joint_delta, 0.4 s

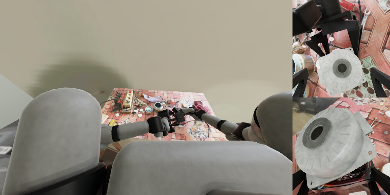R joints -16 36 -36 -63 14 -39 -84, 398 -104 27, -33 84 -42, 93 37 0, 74. L joints -19 33 -75 -129 -5 62 4, 358 -86 110, 50 -45 -74, -87 -24 -44, 89. Torso joints 600. Base. Camera 64 60 633, 70 0 -72, 0 -100 0

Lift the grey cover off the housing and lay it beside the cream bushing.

R501503496495499502505481 L540500517543432430480501 B500500500
